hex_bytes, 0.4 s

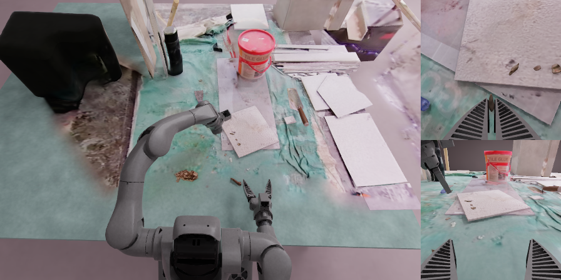R 229 1119 423, 2 36 93, 100 -3 -1, 119. L 43 1118 743, 17 92 36, 48 24 -84, 9. Camera 1187, -1 86 52, 100 1 0

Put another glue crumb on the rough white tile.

8008008008008008000369AE8159018AC8F687AF30
